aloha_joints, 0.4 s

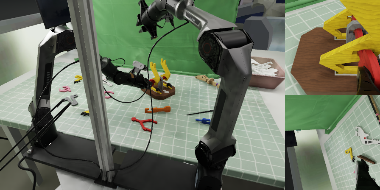R joints 41 93 -101 2 43 79, 360 30 364, 60 60 -53, -28 -46 -84, 23. L joints -38 111 -54 -10 -27 5, 411 1 79, 75 -49 -44, -55 -83 -1, 8. Camera -390 -207 531, 81 25 -54, 29 -96 0
[-0.655, 1.942, -0.937, -0.169, -0.478, 0.092, 0.08, 0.719, 1.629, -1.764, 0.028, 0.746, 1.383, 0.23]

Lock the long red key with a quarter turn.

[-0.636, 1.905, -0.851, -0.083, -0.530, 0.025, 0.00, 0.719, 1.629, -1.764, 0.028, 0.746, 1.383, 0.23]
